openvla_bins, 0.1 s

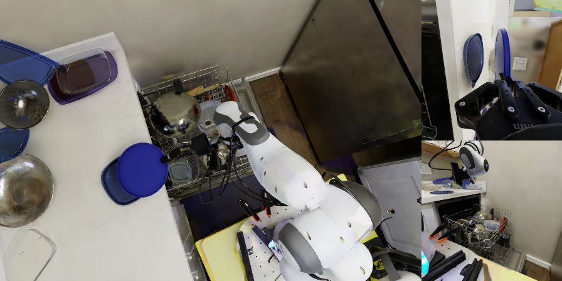R -159 68 1036, -92 38 13, -17 -9 -98, 12. Camera 1160, 0 -19 -98

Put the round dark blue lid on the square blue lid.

118 134 130 128 126 129 0
